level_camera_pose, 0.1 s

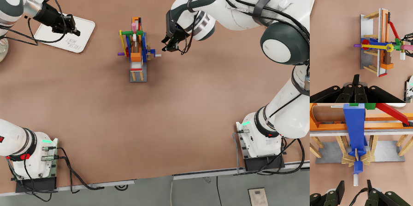R 38 971 649, -58 82 -1, -2 0 100, 45. L -336 801 599, 57 82 1, 82 -57 1, 0. Camera 1088, -1 94 33, 100 1 0
R510743412442582499498500600045 L416700400557582501582443501000

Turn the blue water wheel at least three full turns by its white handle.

R511743409443582498498500600044
